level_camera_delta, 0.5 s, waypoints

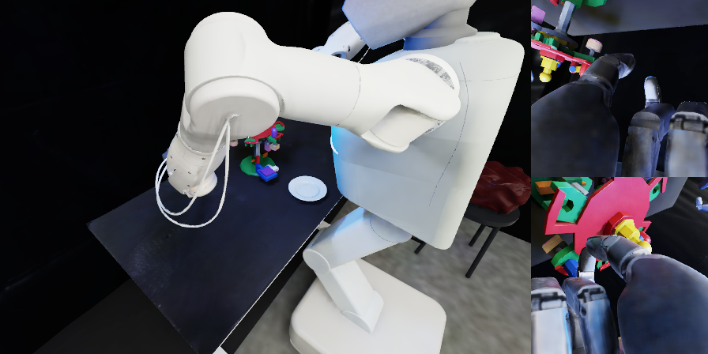R 52 386 915, -36 86 -36, 29 -26 -92, 0, tips -39 -91 193, -39 -95 193, -26 -75 100, -5 -78 93, 13 -85 83. L -216 440 652, 9 77 64, -87 -25 42, 22, tips -42 80 195, -42 109 195, -25 77 99, -4 79 94, 15 84 84. Camera 622, 0 62 79, 100 0 0

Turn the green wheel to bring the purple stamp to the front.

R542525477480542505500t500500500i500500500m500500500l500500500 L500500500500500500502i500499500l500500500
